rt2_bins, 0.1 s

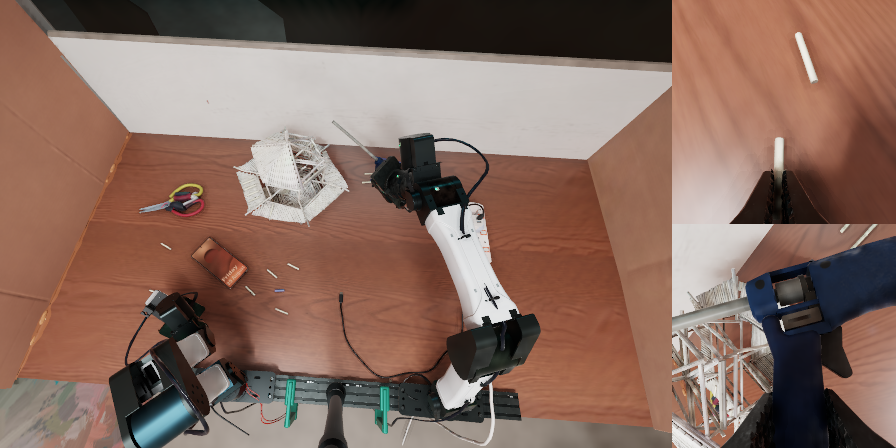R 475 -63 263, 55 40 -74, -37 -67 -64, 23. L 166 463 14, 33 68 -65, 90 -44 0, 3. Camera 66 9 914, 40 3 -92, 7 -100 0

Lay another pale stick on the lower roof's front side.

0 128 128 128 128 128 128 255 130 129 134 132 124 128 255
